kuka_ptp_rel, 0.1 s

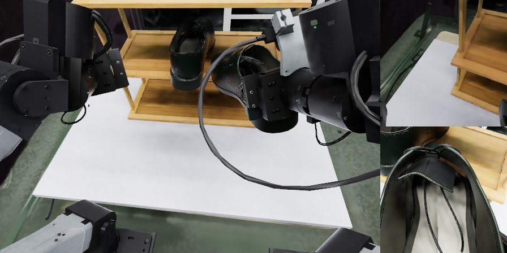R joints 42 50 60 -44 17 8, 236 -79 296, 78 32 -54, 41 -91 5, 85. L joints -15 46 56 -46 -35 -21, 254 263 291, 79 39 -48, 43 -90 -2, 98. Camera -83 -5 561, 62 13 -77, 13 -99 -6

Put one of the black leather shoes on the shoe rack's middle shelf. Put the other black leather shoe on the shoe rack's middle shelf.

R: PTP_REL {A1 0.25, A2 1.78, A3 -3.88, A4 8.12, A5 2.89, A6 -0.62}
R: GRIP(44.7)
L: PTP_REL {A1 8.92, A2 2.89, A3 3.26, A4 -2.87, A5 5.05, A6 3.21}
